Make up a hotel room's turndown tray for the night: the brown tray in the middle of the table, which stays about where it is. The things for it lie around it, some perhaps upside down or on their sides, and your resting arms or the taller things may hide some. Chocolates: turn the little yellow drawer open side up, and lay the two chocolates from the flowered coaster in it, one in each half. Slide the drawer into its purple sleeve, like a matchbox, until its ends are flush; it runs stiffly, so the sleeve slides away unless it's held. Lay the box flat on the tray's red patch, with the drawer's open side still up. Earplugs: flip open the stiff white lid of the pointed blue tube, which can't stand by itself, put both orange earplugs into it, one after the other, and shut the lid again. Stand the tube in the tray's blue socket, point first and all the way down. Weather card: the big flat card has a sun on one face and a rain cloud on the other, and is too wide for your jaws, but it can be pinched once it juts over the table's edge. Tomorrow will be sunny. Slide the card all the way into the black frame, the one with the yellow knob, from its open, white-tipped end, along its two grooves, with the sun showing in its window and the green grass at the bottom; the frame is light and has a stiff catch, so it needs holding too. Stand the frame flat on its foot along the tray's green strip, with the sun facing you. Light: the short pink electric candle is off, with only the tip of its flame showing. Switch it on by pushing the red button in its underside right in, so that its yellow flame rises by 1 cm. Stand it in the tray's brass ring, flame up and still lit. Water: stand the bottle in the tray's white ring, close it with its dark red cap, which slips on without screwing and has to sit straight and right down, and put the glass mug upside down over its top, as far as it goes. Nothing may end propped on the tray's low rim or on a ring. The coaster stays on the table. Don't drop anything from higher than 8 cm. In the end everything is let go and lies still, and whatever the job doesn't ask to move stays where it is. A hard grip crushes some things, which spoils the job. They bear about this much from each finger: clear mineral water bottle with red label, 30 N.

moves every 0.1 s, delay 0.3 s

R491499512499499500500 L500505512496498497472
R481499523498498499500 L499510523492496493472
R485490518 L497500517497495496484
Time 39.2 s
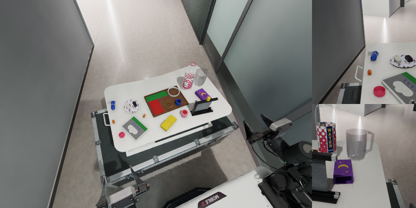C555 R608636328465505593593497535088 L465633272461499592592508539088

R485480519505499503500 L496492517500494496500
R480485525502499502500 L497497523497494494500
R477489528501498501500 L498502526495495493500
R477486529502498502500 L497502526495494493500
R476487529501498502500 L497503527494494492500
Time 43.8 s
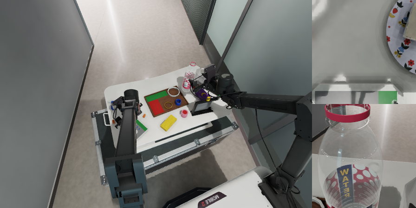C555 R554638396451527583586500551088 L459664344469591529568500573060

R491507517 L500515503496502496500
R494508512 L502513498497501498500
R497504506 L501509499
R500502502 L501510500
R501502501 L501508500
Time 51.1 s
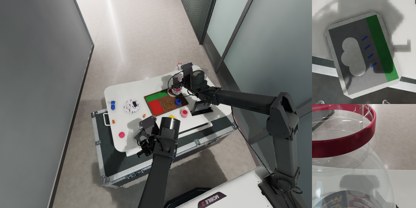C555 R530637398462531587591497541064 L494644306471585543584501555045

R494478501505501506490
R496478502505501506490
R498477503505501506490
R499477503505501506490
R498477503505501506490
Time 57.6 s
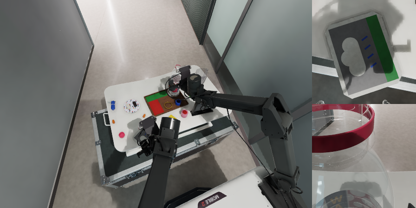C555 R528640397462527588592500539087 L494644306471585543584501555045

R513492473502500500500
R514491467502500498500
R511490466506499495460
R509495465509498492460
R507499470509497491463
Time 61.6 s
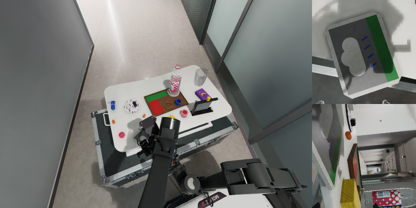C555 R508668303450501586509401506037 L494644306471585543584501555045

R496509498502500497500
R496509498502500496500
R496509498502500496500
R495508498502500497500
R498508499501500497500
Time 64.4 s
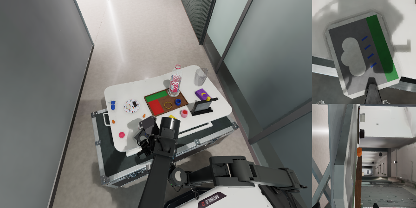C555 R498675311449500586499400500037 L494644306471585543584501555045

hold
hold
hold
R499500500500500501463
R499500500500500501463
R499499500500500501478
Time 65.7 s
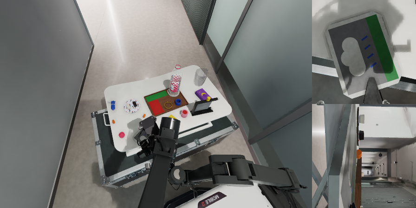C555 R497675312449500586500400500005 L494644306471585543584501555045

R534481502491498506496
R520486501494499505496
R519486501494498506496
R527485500492497506496
R534481502491498507496
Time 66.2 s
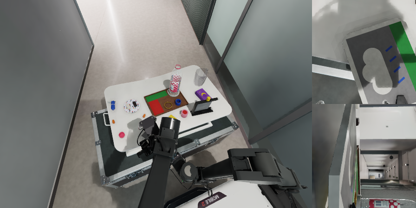C555 R508665313447507584501400509005 L494644306471585543584501555045

R521485502494499506496
R520487501494498505496
R528486500492497505496
R534482502491499507496
R521487501494499506496
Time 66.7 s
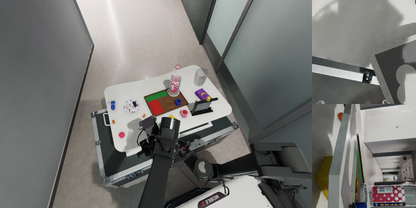C555 R520660313443513581506402520005 L494644306471585543584501555045

R521490501493499505496
R528488502491497505496
R535485504490498506496
R522490502494499504496
R521493502493498504496 L507499505502504501500
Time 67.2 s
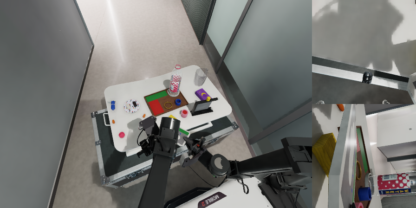C555 R534655313439520577510406532005 L494644306471585543584501555045

R529493504491497505496 L514498509504507501500
R535489507490498506496 L518497513505509500500
R522494504493498504496 L512498509503505500500
R521497503492497504496 L515499511504507500500
R528497506490497504496 L521499514505510500500
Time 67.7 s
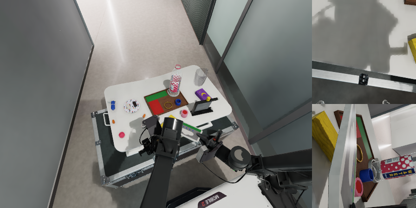C555 R548650315436525573516412545005 L497644307473584547587499550045

R534494509489497505496 L525498518506512500500
R521498504492497503496 L517500512504508500500
R520500503491496503496 L517499512504508500500
R528499507490496505496 L521498514505510500500
R534497509489496506496 L527498517506512499500
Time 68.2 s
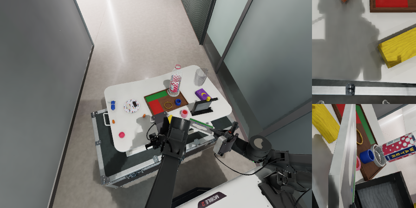C555 R562647319432531567521421557005 L505643313479580556592497538045

R519500503492495503496 L519499512505508499500
R518500502491494503496 L519499513505509499500
R526497506490495504496 L522498515505510500500
R532493509490495506496 L527498517506513499500
R518496502493494504496 L519497512505509499500
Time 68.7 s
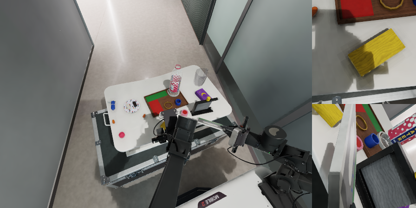C555 R575647322428536559523432570005 L513642318488575565597494525045

R516498503493493504496 L520495514506509499500
R524498508491493505496 L524496516506511500500
R530497511490494506496 L528496518507513499500
R528500510489492507496 L529494519508513499500
R526503511489492507496 L530493519508513499500
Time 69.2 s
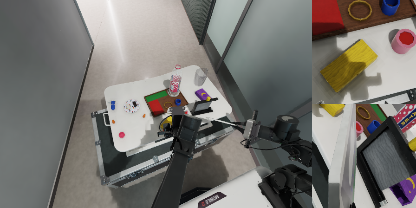C555 R589647327423540550525446581005 L522642324497570571599493510045

R525504510490493507496 L529493518508513499500
R524505511490493507496 L528493518508513499500
R523506513490493508496 L529493519508513499500
R521507513490493509496 L529493518508513499500
R521506513490494509496 L529492518509514499500
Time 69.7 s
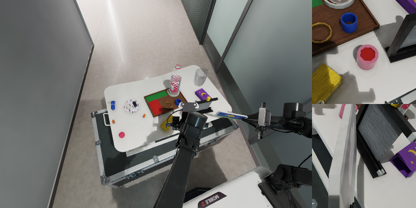C555 R604649335418542538525467591005 L534641332512563577599493491045

R521506515489495509496 L530492518509514500500
R520505515489496509496 L529492518508513500500
R518505512489496509496 L530492517508513499500
R515503510490497508496 L528492516508513499500
R512502507492497506496 L525493514507512499500
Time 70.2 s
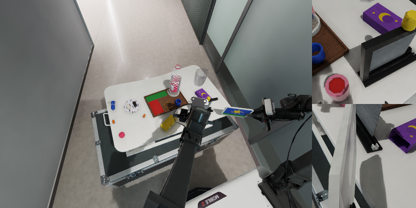C555 R617655345412540524519486597005 L546640340526555579596496471045

R508500504493498505496 L520493510506509499500
R502498500495499503496 L516493508505508499500
R499497497497500503496 L515494507505507499500
R498496497498500502496 L513494507504506499500
R498496498498500502496 L512495506504505499500
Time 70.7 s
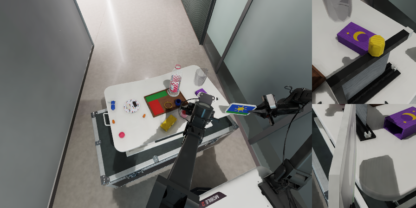C555 R625659350408536515516498599005 L555639346538549579590499457045

R498496498498501502496 L512494505504505499500
R498496498498501502496 L512495505503505499500
R498497498 L511494505503506498500
R499497500 L509495504503505498500
R499497500 L506496502502503499500
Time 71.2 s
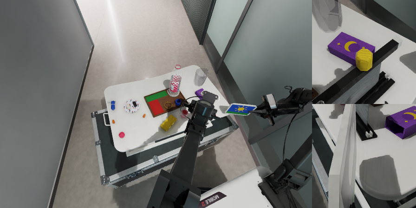C555 R625659350408536515515499599005 L559639349543545578587501451045

R499497501 L503495502
R499498501 L503495502
L503497501
L502498501
L502498501
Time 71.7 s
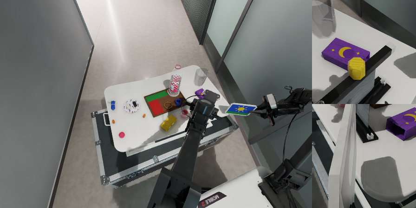C555 R624658349407535515516500599005 L561638350546544577586501448045

L502498500
L501498500
hold
hold
hold
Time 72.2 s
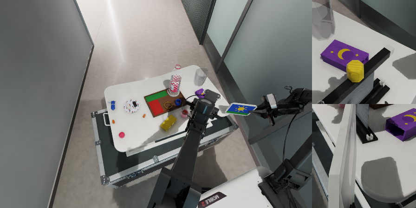C555 R624658350407535515516500599005 L562638350547543577585501447045

L505503509
L509506517
L507508514
L505509510
L506507510500500500500
L506507509
L505506508
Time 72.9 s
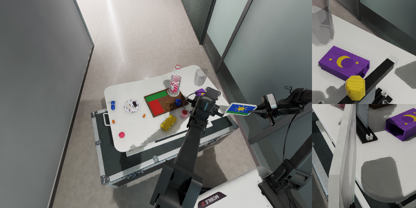C555 R624658350407535515516500599005 L565639355547542577585501447045

L504503507
L503502503
L503504503
L503505504
L504506505
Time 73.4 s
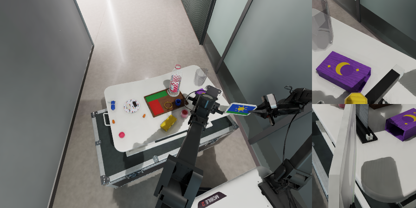C555 R624658350407535515516500599005 L567641359547542578585501447045

L503505503
L502503500
hold
hold
hold
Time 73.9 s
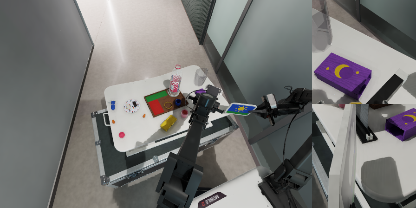C555 R624658350407535515516500599005 L568642361547542577585501447045

hold
L500501500499499500460
L500500500500499500460
L499501500500499500469
L499501500500500500482
L499501500500500500482
L499501500500499500482
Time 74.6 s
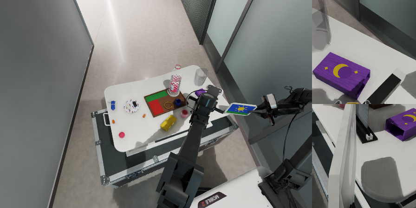C555 R624658350407535515516500599005 L569643361547542577585501447018

L498494501500502500490
L497487501500505500490
L499488499500513500490
L501489499501519500490
L502491499502522500490
L503496497501523500490
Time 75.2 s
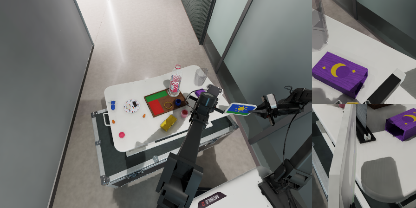C555 R624658350407535515516500599005 L569642361551543574583501444018

L503502496501519500490
L505504495501515500490
L505505496501509500490
L503506497501505500490
R492505501 L502502499
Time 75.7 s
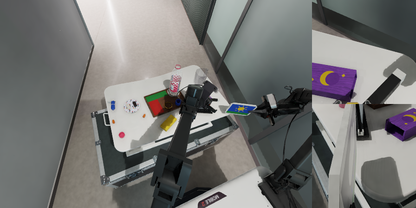C555 R624658350407535515516500599005 L567641361569543558564500423018

R486509502 L502501499
R484510504
R487508504
R489504504
R491501503
